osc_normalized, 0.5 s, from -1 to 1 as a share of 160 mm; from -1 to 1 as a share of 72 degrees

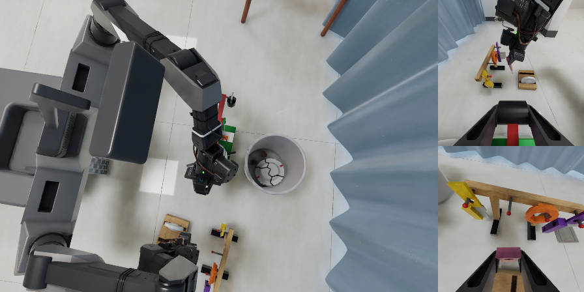R 306 -344 183, 42 -12 -90, 0 -99 14, 26. L 310 -120 284, -5 -63 -77, -100 7 0, 36. Camera 365 -89 1080, -2 16 -99, 99 15 0

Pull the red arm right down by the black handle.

[0.144, 0.028, -0.027, 0.091, -0.065, -0.079, 1.00, 0.000, 0.000, 0.000, 0.000, 0.000, 0.000, 1.00]
